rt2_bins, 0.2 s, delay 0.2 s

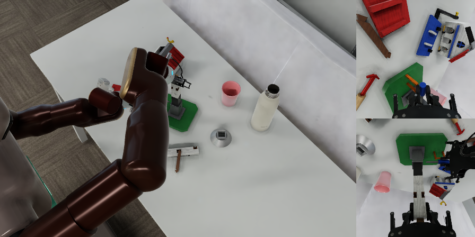R 570 45 213, 45 23 -86, -47 88 0, 24. L 528 117 71, 72 8 -68, 63 33 71, 13. Camera 154 -519 1218, 30 39 -87, 80 -60 0

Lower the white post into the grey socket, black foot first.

0 128 128 125 128 128 128 255 128 128 128 128 128 128 255
